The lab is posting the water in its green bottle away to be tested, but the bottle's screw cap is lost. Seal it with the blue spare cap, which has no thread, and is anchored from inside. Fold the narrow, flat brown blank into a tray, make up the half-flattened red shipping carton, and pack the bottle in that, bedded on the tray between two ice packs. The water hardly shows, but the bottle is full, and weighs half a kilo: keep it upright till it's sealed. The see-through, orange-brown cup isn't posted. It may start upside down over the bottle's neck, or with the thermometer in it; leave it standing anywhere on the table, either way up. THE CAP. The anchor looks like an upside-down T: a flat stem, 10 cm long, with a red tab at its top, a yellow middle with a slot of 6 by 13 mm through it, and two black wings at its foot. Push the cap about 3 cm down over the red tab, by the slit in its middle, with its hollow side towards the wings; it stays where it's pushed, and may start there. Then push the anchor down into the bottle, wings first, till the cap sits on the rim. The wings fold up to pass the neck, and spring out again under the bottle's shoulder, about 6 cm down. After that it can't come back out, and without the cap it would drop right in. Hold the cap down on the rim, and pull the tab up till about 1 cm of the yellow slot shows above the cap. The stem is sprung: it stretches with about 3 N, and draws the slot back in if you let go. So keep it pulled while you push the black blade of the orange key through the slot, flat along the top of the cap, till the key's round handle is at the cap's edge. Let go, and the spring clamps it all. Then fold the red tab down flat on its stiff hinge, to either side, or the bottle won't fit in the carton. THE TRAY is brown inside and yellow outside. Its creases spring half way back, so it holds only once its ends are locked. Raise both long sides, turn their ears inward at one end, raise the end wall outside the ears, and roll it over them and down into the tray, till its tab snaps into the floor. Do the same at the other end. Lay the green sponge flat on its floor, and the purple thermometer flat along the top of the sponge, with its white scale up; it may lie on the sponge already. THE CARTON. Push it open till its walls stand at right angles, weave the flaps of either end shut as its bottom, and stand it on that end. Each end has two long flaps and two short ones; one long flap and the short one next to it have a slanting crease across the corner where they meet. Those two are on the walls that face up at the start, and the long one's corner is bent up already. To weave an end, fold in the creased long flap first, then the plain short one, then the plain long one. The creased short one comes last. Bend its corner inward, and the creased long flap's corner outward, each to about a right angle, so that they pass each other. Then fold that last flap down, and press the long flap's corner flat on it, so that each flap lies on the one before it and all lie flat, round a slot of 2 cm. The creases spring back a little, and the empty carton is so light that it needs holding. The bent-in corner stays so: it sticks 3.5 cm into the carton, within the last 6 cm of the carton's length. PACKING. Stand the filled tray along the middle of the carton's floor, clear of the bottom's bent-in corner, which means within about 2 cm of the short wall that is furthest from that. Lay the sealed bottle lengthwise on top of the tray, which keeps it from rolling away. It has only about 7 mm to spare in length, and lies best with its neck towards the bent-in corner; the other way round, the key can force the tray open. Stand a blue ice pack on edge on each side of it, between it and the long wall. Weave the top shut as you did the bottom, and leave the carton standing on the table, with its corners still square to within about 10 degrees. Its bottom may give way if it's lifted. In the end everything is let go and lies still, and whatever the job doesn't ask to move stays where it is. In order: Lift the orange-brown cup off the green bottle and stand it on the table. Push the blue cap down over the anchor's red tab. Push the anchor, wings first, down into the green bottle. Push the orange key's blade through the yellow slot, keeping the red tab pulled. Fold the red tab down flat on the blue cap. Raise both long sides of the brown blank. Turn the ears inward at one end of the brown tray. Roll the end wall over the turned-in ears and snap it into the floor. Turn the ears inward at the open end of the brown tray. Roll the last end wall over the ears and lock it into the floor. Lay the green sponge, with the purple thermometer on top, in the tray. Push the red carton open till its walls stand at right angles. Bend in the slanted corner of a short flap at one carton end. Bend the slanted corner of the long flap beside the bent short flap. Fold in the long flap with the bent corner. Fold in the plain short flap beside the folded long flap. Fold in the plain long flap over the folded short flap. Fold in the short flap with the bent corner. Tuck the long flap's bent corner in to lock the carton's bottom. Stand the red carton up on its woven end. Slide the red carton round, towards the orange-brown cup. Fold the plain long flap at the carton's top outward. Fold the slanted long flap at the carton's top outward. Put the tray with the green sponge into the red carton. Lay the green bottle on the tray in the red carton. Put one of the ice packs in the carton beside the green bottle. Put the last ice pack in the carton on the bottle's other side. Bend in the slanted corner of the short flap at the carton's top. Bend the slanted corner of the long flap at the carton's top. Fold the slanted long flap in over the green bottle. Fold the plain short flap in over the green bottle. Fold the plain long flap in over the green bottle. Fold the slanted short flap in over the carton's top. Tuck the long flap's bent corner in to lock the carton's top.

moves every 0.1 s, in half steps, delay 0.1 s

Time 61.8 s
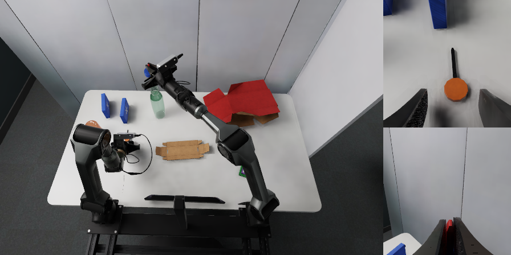C559 R454656418433498574574499567005 L415741375491561579599500511048

L501504518
L501504518
L501504518
L503502516
